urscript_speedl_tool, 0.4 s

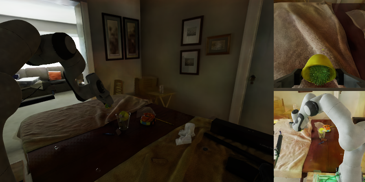R -238 395 1000, 31 91 29, 70 -1 -72, 58. Camera 480, 0 27 96, 100 0 0

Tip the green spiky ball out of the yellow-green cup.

speedl(in_tool([-0.012, -0.051, 0.018, -0.16, 0.66, 0.21]), a=5)
rq_move(78)
